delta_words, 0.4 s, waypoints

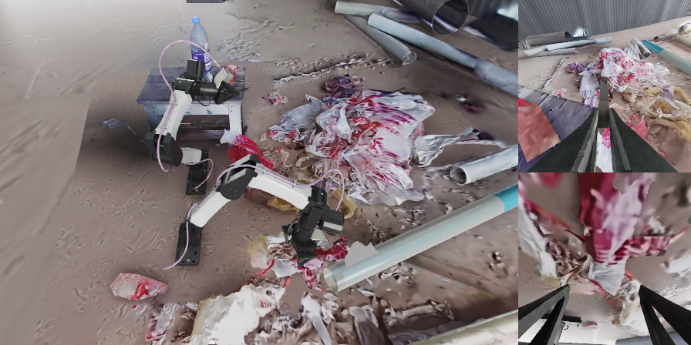R 115 1006 712, -22 97 -7, 35 1 -94, 89. L -98 712 1265, 87 33 37, 35 12 -93, 13. Camera 1075, 0 67 74, 100 1 0

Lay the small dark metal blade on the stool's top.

R right 0 tipaway 0 open 1 L left 91 up 8 away 43 tipnear 9 ccw 25 tipleft 2 close 7
